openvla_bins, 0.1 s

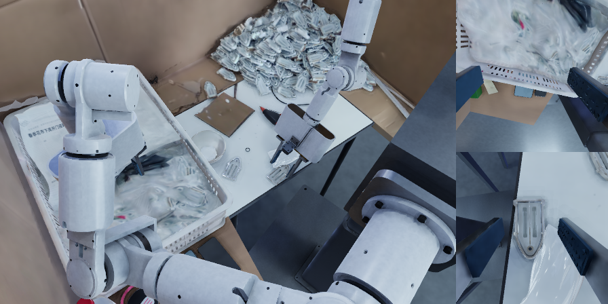R 163 45 1086, -34 72 60, -67 -64 39, 58. L -222 72 740, -2 51 86, 65 -65 40, 94. Camera 985, 0 -53 -85

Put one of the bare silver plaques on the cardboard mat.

127 132 131 128 128 128 154 128 128 128 128 128 128 255
